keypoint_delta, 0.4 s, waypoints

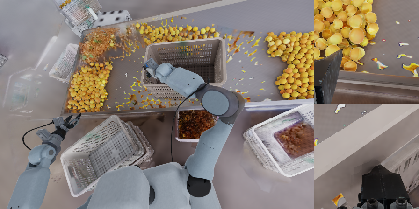R -277 809 567, -54 65 54, 70 -1 72, 0. L -728 711 245, -7 56 83, 100 0 8, 65. Camera 1429, -23 91 34, 97 25 0

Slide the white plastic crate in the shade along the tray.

R438500495494499493493499494 L500500500504500500495500500
